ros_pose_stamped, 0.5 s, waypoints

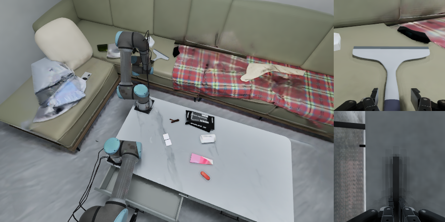R 276 -573 57, 0 100 -3, 1 3 100, 11. L -157 823 182, 29 75 -59, 93 -36 0, 57. Camera 463 -425 1453, -16 46 -87, 94 33 0
right_pose: {position: {x: 0.2758, y: -0.5734, z: 0.0570}, orientation: {x: -0.004, y: -0.716, z: -0.698, w: 0.001}}
right_gripper: {position: 0.0112}
left_pose: {position: {x: -0.1573, y: 0.8229, z: 0.1824}, orientation: {x: -0.737, y: -0.504, z: -0.372, w: 0.254}}
left_gripper: {position: 0.0574}

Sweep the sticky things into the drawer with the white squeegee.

right_pose: {position: {x: 0.2758, y: -0.5733, z: 0.0570}, orientation: {x: -0.004, y: -0.716, z: -0.698, w: 0.001}}
right_gripper: {position: 0.0000}
left_pose: {position: {x: -0.1588, y: 0.8262, z: 0.1707}, orientation: {x: -0.734, y: -0.502, z: -0.377, w: 0.259}}
left_gripper: {position: 0.0572}
